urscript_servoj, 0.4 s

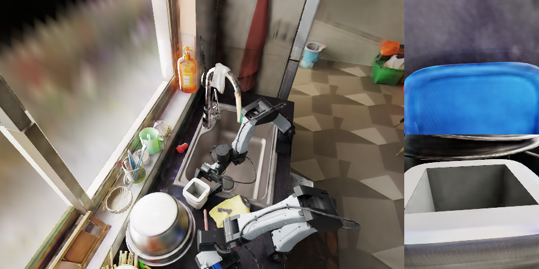R joints 47 133 57 66 -21 -2, 332 137 52, 38 91 -16, 92 -38 -2, 89. L joints 20 75 36 -46 -1 -26, 190 373 29, 9 5 -99, 73 -69 3, 96. Camera 184 642 982, 19 -65 -74, -96 -28 0
servoj([0.8145, 2.3158, 0.9980, 1.1501, -0.3622, -0.0417]) # right
rq_move(23) # right
servoj([0.3572, 1.3020, 0.6282, -0.7945, -0.0153, -0.4609]) # left
rq_move(7) # left

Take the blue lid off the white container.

servoj([0.8150, 2.3128, 1.0044, 1.1669, -0.3695, -0.0416]) # right
rq_move(128) # right
servoj([0.3707, 1.3227, 0.5672, -0.7321, -0.0358, -0.4569]) # left
rq_move(113) # left
